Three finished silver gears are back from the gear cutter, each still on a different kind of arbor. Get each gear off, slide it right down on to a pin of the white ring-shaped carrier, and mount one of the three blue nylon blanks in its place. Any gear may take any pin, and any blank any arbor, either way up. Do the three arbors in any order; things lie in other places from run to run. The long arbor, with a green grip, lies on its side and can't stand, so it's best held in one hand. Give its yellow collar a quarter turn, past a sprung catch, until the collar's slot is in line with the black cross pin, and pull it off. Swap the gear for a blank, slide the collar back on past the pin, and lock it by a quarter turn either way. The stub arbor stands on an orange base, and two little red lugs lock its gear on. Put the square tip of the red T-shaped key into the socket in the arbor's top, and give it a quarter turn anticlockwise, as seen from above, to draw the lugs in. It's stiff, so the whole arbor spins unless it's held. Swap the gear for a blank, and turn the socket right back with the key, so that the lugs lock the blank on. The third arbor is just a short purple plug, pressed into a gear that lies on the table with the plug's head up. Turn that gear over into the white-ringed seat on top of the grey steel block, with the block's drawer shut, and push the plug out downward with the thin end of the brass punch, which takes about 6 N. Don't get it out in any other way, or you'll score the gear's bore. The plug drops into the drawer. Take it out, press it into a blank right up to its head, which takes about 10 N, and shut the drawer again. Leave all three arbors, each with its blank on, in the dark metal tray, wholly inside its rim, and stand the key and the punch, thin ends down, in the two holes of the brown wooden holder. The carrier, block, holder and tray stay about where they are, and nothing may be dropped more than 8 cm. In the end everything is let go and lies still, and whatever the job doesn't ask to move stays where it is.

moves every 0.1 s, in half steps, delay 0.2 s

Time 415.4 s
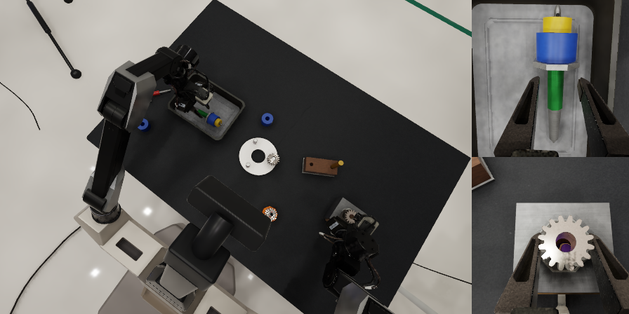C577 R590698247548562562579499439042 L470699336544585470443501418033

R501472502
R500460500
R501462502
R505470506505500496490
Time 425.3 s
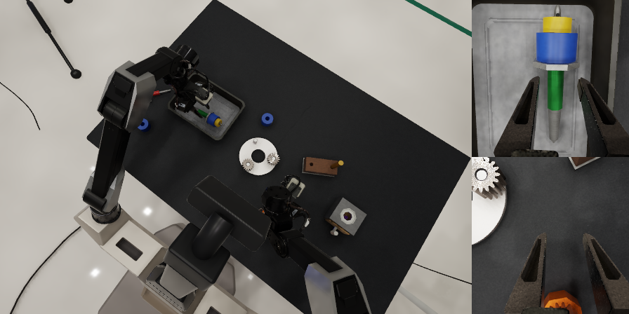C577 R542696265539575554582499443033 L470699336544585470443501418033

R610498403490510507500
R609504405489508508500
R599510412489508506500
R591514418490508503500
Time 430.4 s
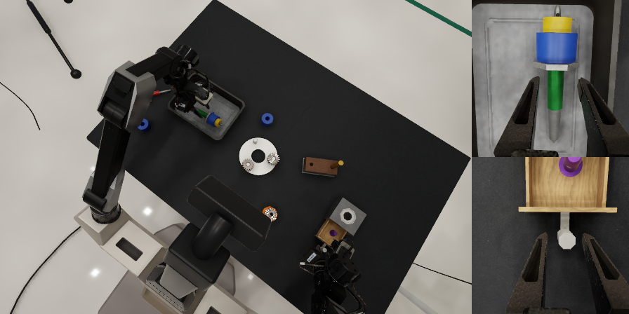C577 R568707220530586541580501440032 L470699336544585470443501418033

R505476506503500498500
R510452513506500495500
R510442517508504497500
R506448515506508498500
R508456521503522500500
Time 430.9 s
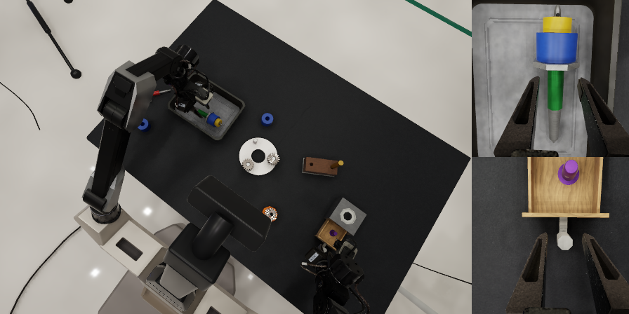C577 R569702221531585542579501439032 L470699336544585470443501418033

R513462530502534503500
R520476540502546506500
R526492538498556507500
R528524534494560505500
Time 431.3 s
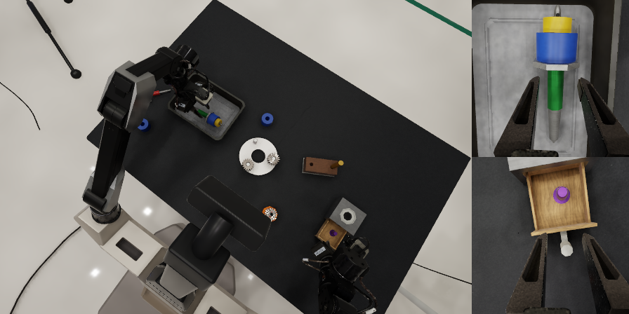C577 R572694225539584537565503424032 L470699336544585470443501418033

R531544532491562504500
R521554519491552504500
R517550512492540503500
R505532504494520502500
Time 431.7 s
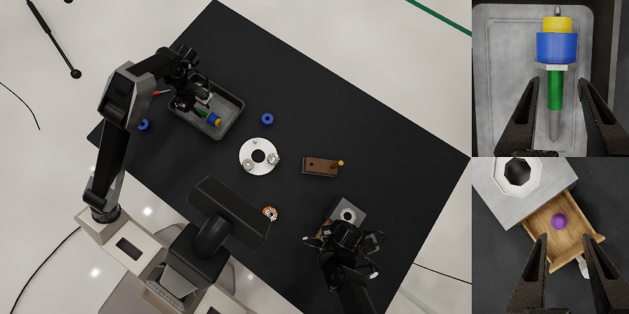C577 R578696231549586517526505403032 L470699336544585470443501418033

R501516504496504501500
R497508500
hold
hold
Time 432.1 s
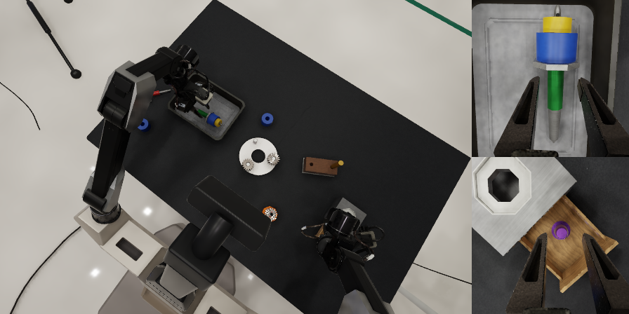C577 R580701232550586509513502401032 L470699336544585470443501418033

R499520496497500502500
R501538492495500504500
R501546494
R500546497
R498532501500500500500
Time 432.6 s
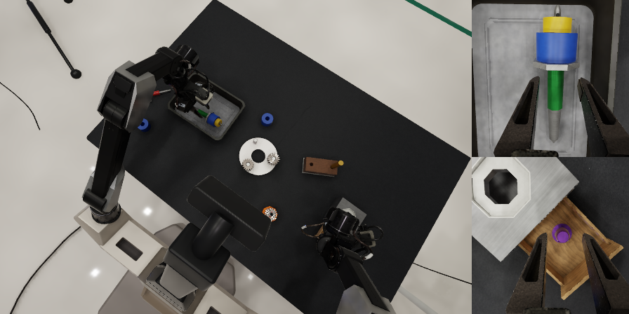C577 R580704232550586508513502401032 L470699336544585470443501418033

R500520500
R499508498500500500491
R499504498501500502491
R499502498501500502471
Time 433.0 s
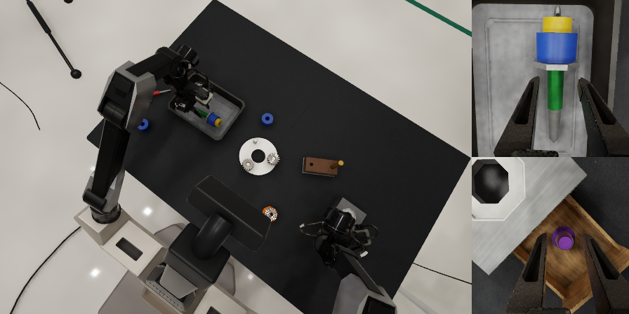C577 R580709232550586508513502401031 L470699336544585470443501418033

R499502498498500501475
R499502498500500500487
R500502500500500500487
R500500500500500500487
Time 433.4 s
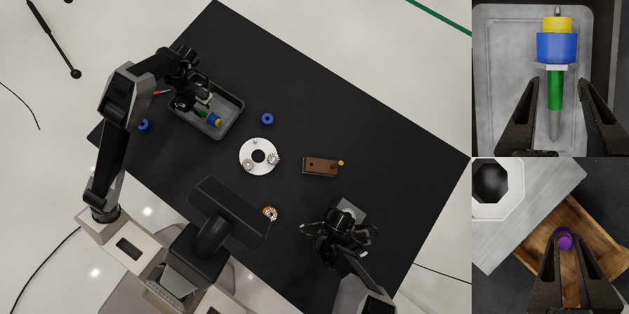C577 R580709232549587508512502401013 L470699336544585470443501418033

R501492502
R501484504502500499490
R502464509504500499490
R505444514508500497490
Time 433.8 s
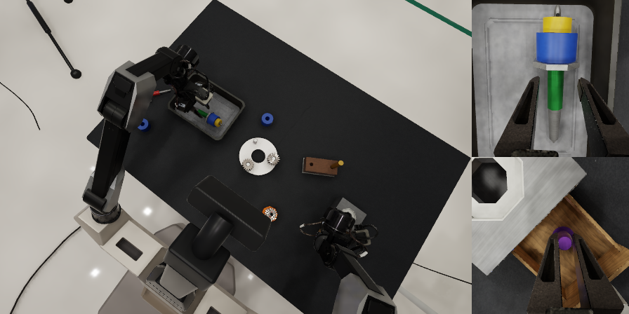C577 R580709232549587507513501401013 L470699336544585470443501418033

R503436508506500498490
R499436498500500500490
R500458497
R502478503
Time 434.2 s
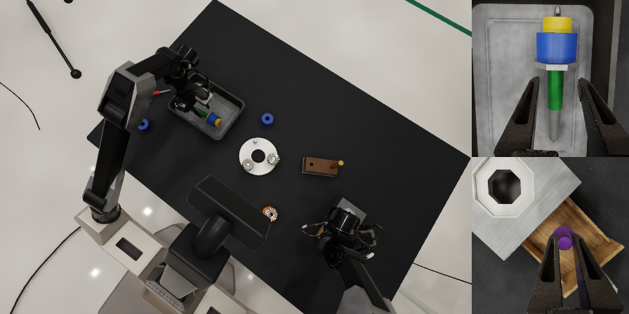C577 R580701232549587508513502401013 L470699336544585470443501418033

R502492503
R501496502
R501496502
hold
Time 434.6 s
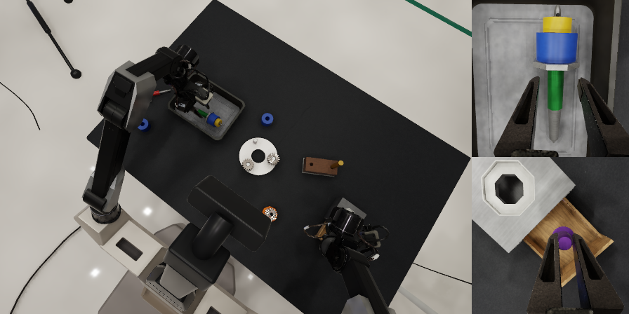C577 R580697232549587508513502401013 L470699336544585470443501418033

hold
R478492511502490499490
R457488519501480502490
R421478538502464503490
R400470549504454502490
R380470556502446503490
R375472553498444501490
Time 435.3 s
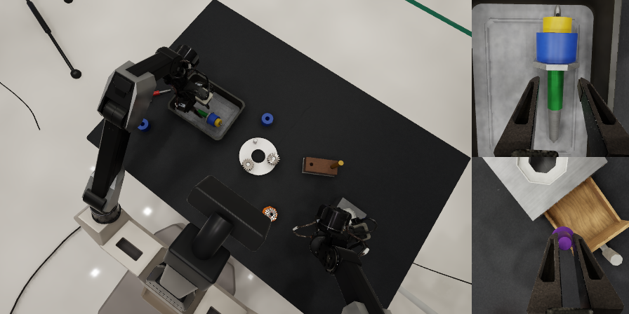C577 R569694238546587517530503405013 L470699336544585470443501418033

R376480557499442498490
R375488560499442496490
R372502560499442498490
R368512558496442501490
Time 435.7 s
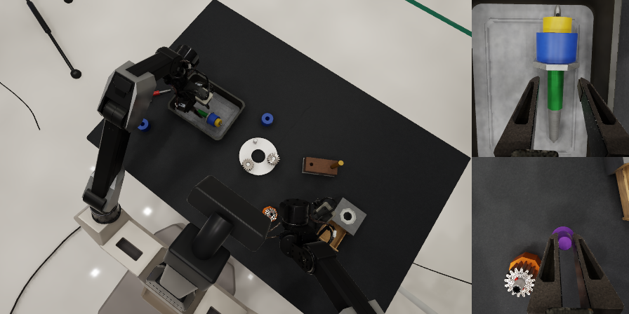C577 R546688249537586534564504423013 L470699336544585470443501418033

R370518559497442500490
R368520560499442498490
R368528560497444500490
R368534560497444500490
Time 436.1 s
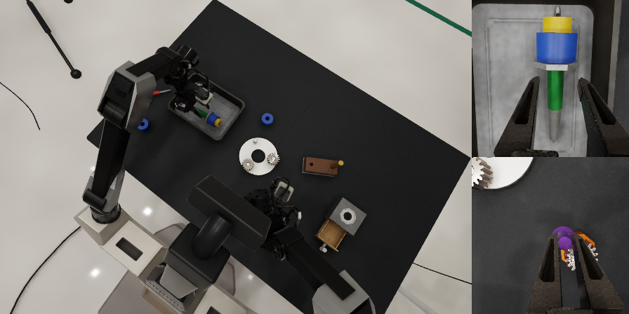C577 R522688260522586546589502454013 L470699336544585470443501418033

R369546562499444498490
R368552560499444498490
R370564556497446500490
R372570555496446498490
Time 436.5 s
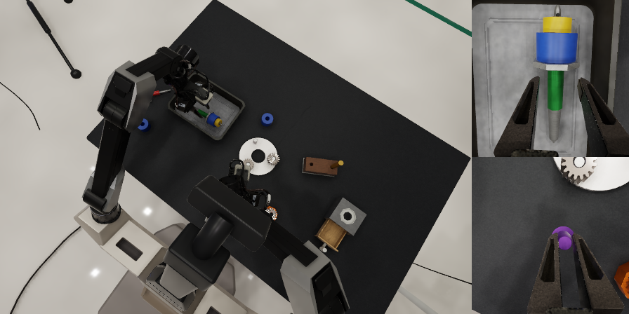C577 R497692272503586552600502492013 L470699336544585470443501418033

R389570545496450498490
R401568534496454498490
R437558519496470498490
R464550512496484498490
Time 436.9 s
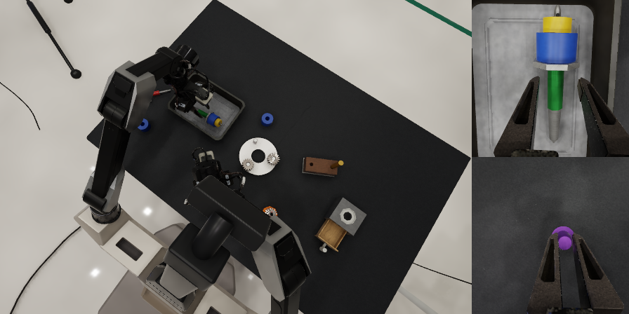C577 R475701283485586549596501528013 L470699336544585470443501418033

R484544502497492500490
R493540500
R499528498
R498518494
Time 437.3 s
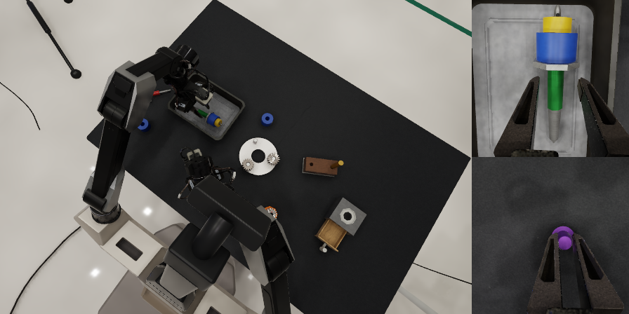C577 R468708285480586547593501538013 L470699336544585470443501418033

R496510495
R499506498
R499506498
R498506497
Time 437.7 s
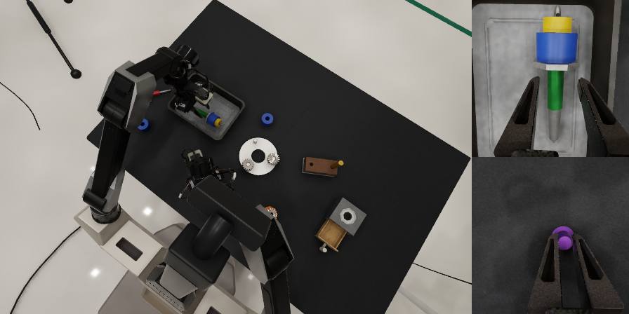C577 R468711285480586546592501538013 L470699336544585470443501418033

R498506497
R500504497
R500504497
R500504497
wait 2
